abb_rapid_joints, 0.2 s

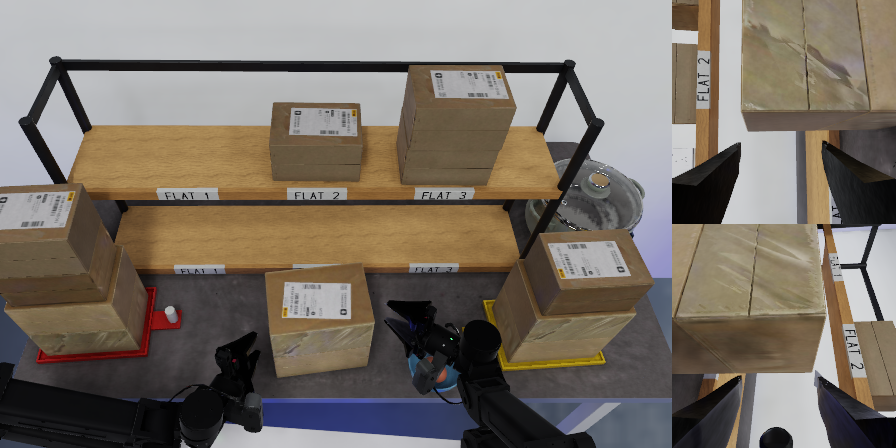R joints 11 54 7 44 -44 -91, 248 -137 166, 58 82 -7, 9 2 100, 55. L joints -87 36 8 19 -65 79, 170 121 171, 91 -39 -14, -15 0 -99, 58. Camera -246 -16 1084, 61 -1 -79, 2 -100 2
T_ROB_R: MoveAbsJ [11.3,54.0,7.0,44.3,-44.1,-91.0], vmax, fine, tool0;
T_ROB_R: g_MoveTo 54.6;
T_ROB_L: MoveAbsJ [-87.4,36.5,7.8,18.6,-65.3,79.5], vmax, fine, tool0;
T_ROB_L: g_MoveTo 57.9;

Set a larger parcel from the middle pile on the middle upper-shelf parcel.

T_ROB_R: MoveAbsJ [12.3,53.6,6.3,45.2,-42.4,-90.8], vmax, fine, tool0;
T_ROB_R: g_MoveTo 53.7;
T_ROB_L: MoveAbsJ [-88.5,36.4,6.4,19.8,-66.2,78.1], vmax, fine, tool0;
T_ROB_L: g_MoveTo 58.9;
